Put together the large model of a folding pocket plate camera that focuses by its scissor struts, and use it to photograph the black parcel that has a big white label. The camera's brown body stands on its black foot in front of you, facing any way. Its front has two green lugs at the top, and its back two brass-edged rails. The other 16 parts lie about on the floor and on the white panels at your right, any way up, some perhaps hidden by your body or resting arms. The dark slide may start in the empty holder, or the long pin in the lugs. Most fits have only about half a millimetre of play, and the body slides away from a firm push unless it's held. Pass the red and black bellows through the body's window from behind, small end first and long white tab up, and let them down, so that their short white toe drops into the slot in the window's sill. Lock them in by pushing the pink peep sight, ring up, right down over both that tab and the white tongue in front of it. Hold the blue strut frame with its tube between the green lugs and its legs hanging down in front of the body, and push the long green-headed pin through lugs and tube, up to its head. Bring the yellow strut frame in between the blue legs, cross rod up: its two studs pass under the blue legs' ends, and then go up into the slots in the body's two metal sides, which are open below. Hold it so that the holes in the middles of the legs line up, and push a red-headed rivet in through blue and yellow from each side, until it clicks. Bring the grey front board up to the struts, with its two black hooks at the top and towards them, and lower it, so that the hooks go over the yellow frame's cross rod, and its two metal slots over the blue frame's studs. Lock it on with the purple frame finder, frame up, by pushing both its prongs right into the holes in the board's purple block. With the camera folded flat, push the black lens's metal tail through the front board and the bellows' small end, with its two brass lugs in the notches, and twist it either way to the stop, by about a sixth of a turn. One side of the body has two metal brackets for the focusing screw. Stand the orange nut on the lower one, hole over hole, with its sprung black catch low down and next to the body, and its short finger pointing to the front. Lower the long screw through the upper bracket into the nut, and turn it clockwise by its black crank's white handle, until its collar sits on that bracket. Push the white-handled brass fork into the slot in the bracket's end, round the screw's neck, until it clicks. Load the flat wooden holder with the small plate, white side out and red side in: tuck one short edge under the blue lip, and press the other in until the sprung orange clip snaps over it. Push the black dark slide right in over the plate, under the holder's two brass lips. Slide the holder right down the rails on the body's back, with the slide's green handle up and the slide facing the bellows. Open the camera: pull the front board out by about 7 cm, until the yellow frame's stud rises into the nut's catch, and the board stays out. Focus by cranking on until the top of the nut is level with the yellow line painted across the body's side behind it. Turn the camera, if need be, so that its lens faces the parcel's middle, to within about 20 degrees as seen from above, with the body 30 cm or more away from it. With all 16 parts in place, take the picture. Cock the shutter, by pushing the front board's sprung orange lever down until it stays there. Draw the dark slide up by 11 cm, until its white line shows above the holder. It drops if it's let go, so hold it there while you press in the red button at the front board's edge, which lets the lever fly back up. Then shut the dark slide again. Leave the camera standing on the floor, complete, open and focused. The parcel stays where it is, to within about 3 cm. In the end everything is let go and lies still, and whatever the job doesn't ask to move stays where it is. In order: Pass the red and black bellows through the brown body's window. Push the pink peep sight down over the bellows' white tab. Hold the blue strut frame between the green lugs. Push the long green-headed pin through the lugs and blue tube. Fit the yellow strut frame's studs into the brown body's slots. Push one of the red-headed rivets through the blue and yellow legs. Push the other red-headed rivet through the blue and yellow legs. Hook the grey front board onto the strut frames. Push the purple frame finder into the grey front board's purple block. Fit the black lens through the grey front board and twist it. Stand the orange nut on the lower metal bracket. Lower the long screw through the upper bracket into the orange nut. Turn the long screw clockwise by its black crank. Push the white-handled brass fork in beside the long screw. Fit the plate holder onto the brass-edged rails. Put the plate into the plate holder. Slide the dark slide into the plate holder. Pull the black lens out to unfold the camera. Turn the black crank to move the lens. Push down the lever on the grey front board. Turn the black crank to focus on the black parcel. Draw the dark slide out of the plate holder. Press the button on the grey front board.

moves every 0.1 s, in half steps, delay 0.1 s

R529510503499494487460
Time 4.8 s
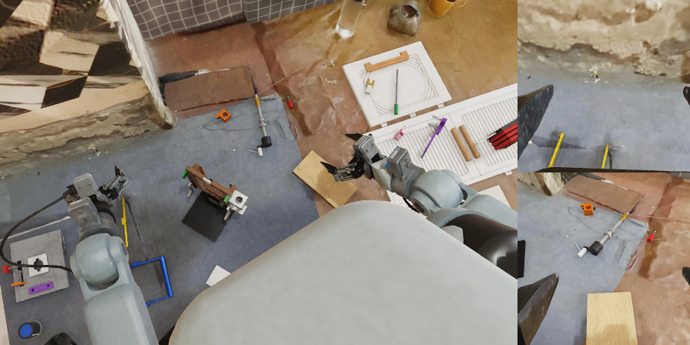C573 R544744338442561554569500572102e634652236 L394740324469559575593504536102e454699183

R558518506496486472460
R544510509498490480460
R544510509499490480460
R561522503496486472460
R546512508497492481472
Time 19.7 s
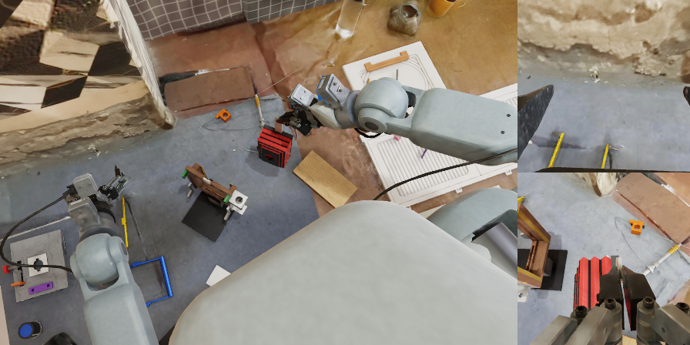C573 R506728348441577524545506589005e631647296 L394740324469559575593504536102e454699183

R447500472e479528513
R448500474503502503497e478520521
R443506477506504502497
R429508462504504506497
R449504472
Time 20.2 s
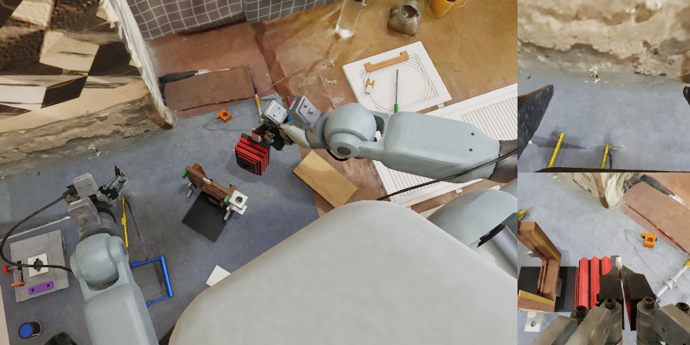C573 R491731342441574530549503587005e624660297 L394740324469559575593504536102e454699183

R459500479503504503497e476516522
R460500486504506502497e475508531
R462502476
R468500483501500503497
R477500488
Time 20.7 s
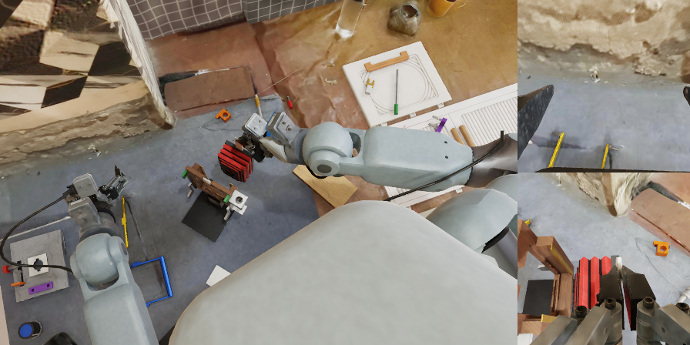C573 R483732338441573534551502586005e617666299 L394740324469559575593504536102e454699183

R480502490502502501497e486496524
R481500492e487490531
R484502491
R486500492502502501497
R484500491
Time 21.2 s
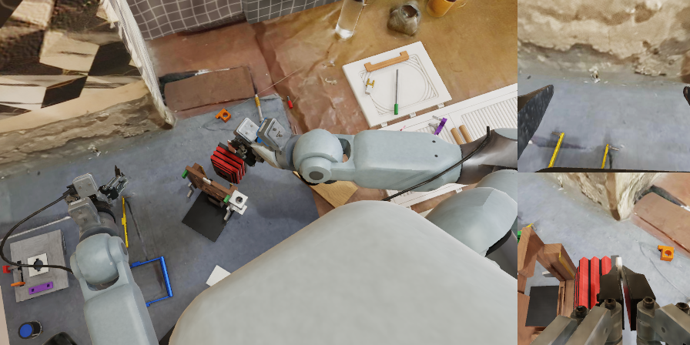C573 R479732337441572536553501585005e614667303 L394740324469559575593504536102e454699183

R489500491e492488525
R493500495e498480527
hold
hold
hold
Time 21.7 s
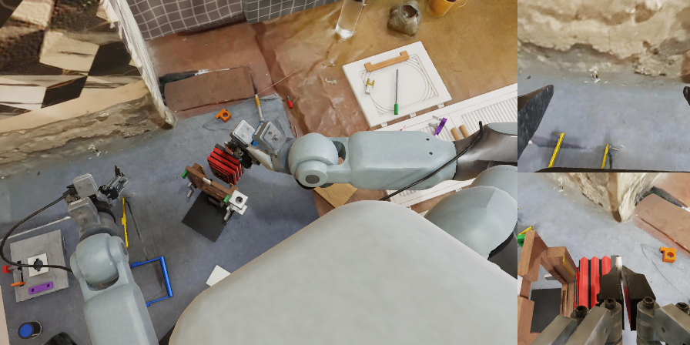C573 R477733336441572536553501585005e612667305 L394740324469559575593504536102e454699183

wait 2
R493496486
R485492472497498497497
R472492456e476510516
R467492454e473510519
R471496456
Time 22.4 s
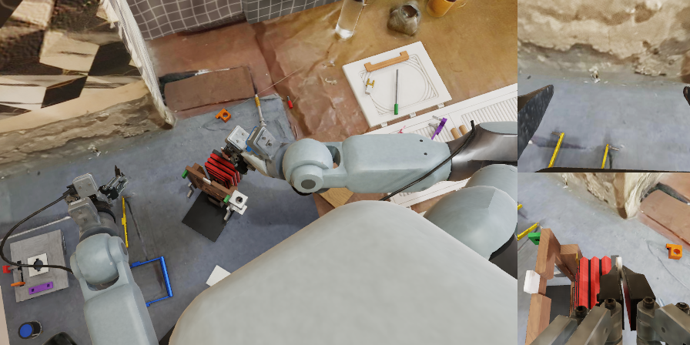C573 R474732331443574536553500585005e609669307 L394740324469559575593504536102e454699183

R472498456
R477498462
R478498463e476502521
R479496466e478494528
R478494463
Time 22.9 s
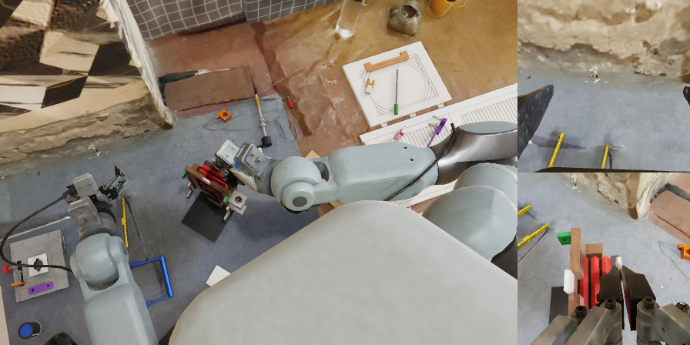C573 R469732322443574536553501585005e603671309 L394740324469559575593504536102e454699183

R485492474
R488490478
R490492483e486488524
R490496483e483484530
R491498485
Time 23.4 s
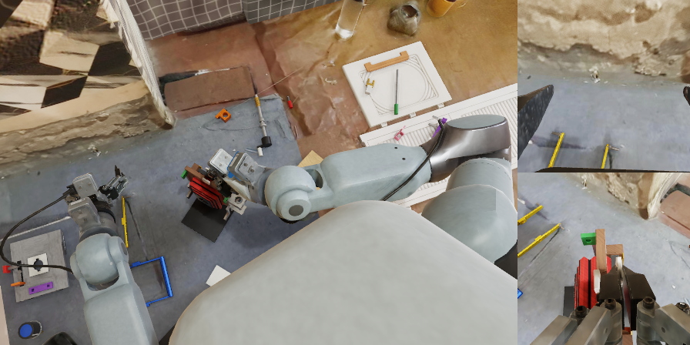C573 R466730318442574535553501585005e599671312 L394740324469559575593504536102e454699183

R492500488
R491500485
R493500486e487494516
R496506490e487488521
R496510494
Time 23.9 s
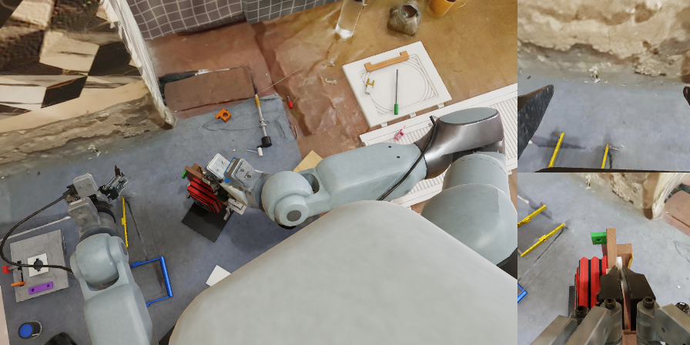C573 R465731315442573535553501585005e597671315 L394740324469559575593504536102e454699183

R500512500
R500512500
R500508500
Re496492509
Re496492509
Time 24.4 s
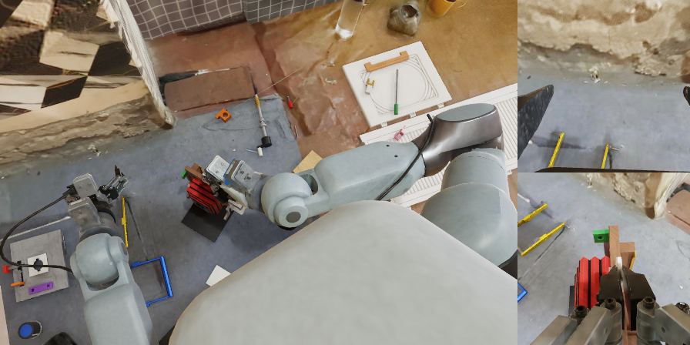C573 R465732315442573535553501585005e596670316 L394740324469559575593504536102e454699183

R500504500
R502504501
R502504501
R500504500
R501504498
R502504501
R502504501
R501504498
R501504498
R502504501
R502506501
R500510500
R500510500
R502510501
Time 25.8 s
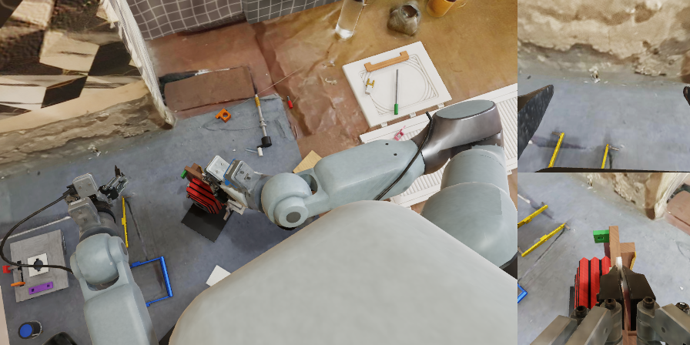C573 R464732316441573535552501585005e596669317 L394740324469559575593504536102e454699181

R502508501
R503508499
R503510499
R503508499
R503508499
R503508499
R503508499
R503508499
R503508499
R503508499
R503508499
R503508499
R503508499
R503508499 L521510480505508493460
R503508499 L542520461509516489460
R503508499 L541528448507516488468
R503508499 L542526450508518486487e481468430
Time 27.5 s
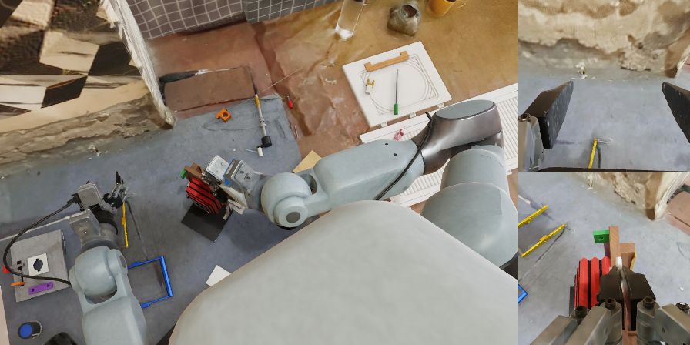C573 R464732316441573535552501585005e596669317 L401743318480556580596496527063e454696174

R503508499 L545524449510520487500e478466433
R503508499 L541530448507518488500
R503508499 L545534447506516485500
R503508499 L543532448508518486500
R503508499 L540532449507516488500
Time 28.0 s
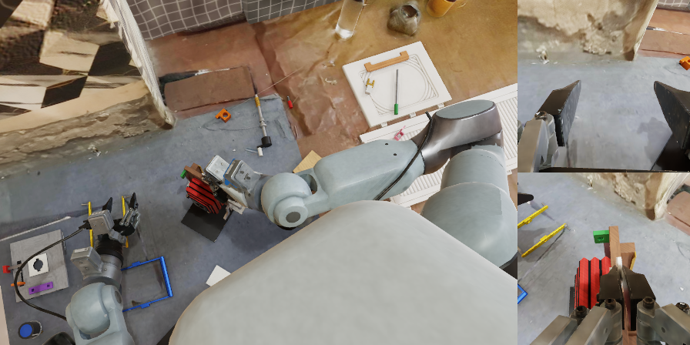C573 R464732316441573535552501585005e596669317 L414748308502549587598481509061e451689161

R503508499 L539534447507516488500
R503508499 L545530447508518486500
R503508499 L539532447507516488500
R503508499 L540532449508516486500
R503508499 L543534446508518486500
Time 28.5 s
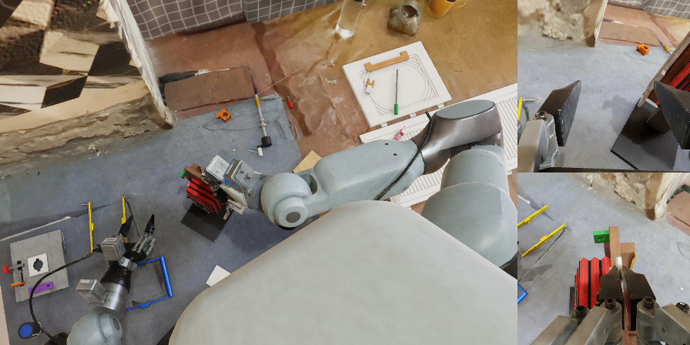C573 R464732316441573535552501585005e596669317 L425753296521539590595470491061e450685155

R503508499 L540534449505518487500
R503508499 L543534448506518485500
R503508499 L544530451508518486500
R503508499 L538530455507516488500
R503508499 L520520472503508493500
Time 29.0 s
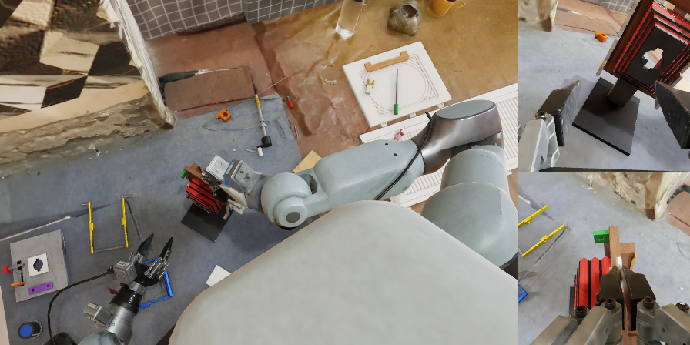C573 R464732316441573535552501585005e596669317 L438759284540528587587460472061e448684154

R503508499 L515518478502506494500
R503508499 L522512479505508493500
R503508499 L520516478503508493500
R503508499 L516512483502506494500
R503508499 L512508487503506497500
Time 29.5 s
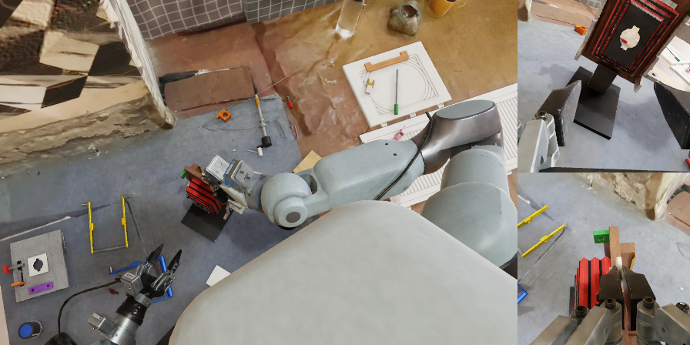C573 R464732316441573535552501585005e596669317 L442762278547523585583457466061e447685156

R503508499 L513506490503504497500
R503508499 L509508493502504496500
R503508499 L512508492502504496500
R503508499 L507506492503504497500
R503508499 L509504493
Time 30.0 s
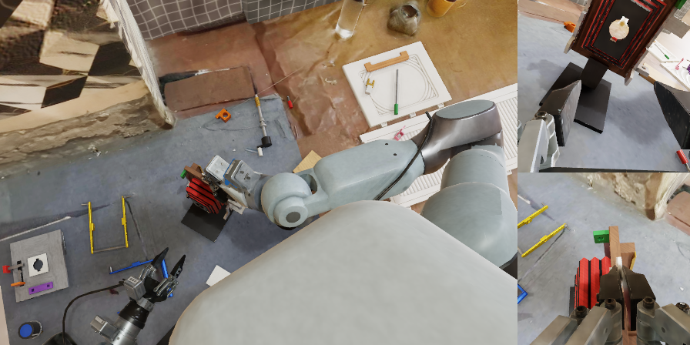C573 R464732316441573535552501585005e596669317 L445763276551519584581456461061e447686158

R503508499 L503504497
R503508499
R503508499
R503508499
R503508499
R503508499
R503508499
R503508499
R503508499
R503508499
R503508499
R503508499
R503508499
R503504499501500498514
R501502498501500498514
R501500498498500499511
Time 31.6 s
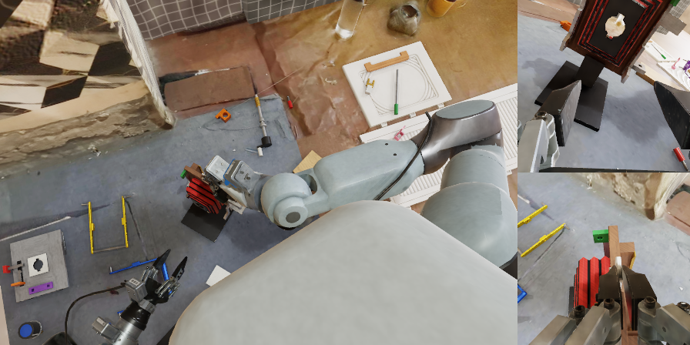C573 R464732316442573535553501585014e596669317 L446764275551519584580455461061e447686158

hold
R515480491
R532460481
R543454490497506501514
R549456503494514500514e533468503
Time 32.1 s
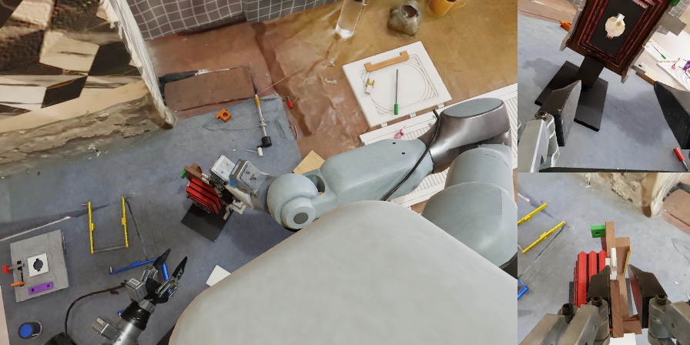C573 R470727314443574535554502584021e599666317 L445764275551519584580455461061e447686158

R547476534492524499510e524474504
R535492553489528500500
R525500545494522500500
R529506546494522500500
R539514548489526500500
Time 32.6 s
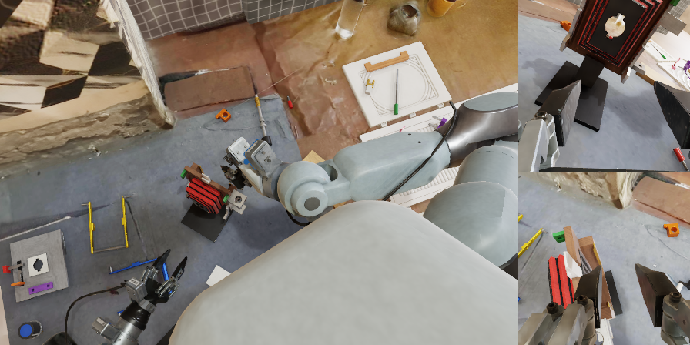C573 R479725323451578539570509570031e605662317 L445764275551519584580455461061e447686158

R532510548494522498500
R535516540494520498500
R544522542492524499500
R550524546492526499500
R552526543492524499500e524500479
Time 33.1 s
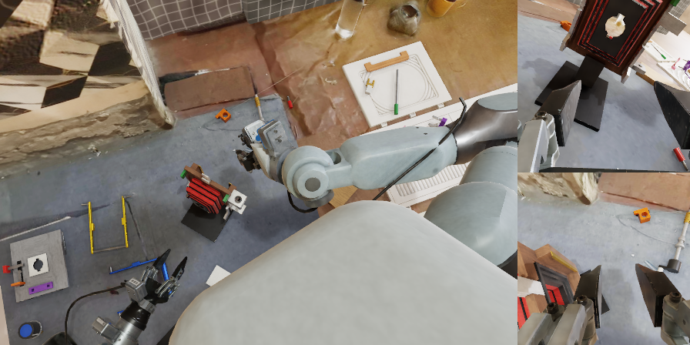C573 R488729335461581543584512553031e609660315 L445764275551519584580455461061e447686158

R554530542493524497500e524500478
R553530539494526498500
R556528538494524498500
R559532535494524498500
R562532538494524498500
